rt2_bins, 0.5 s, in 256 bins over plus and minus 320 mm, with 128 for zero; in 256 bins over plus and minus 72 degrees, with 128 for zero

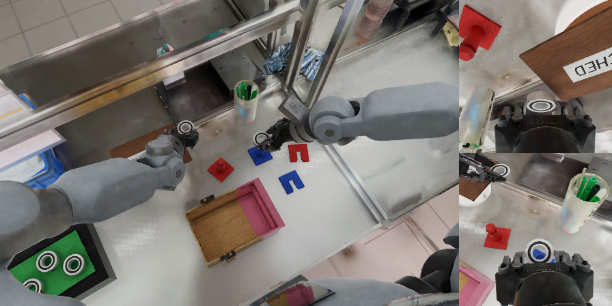R 476 -183 119, 42 26 -87, 53 -85 0, 52. L 607 11 109, 60 -35 -72, 50 86 0, 52. Camera 129 85 988, 37 -17 -91, -42 -91 0

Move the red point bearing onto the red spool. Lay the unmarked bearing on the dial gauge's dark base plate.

0 128 128 128 128 128 128 155 165 107 111 128 128 128 155
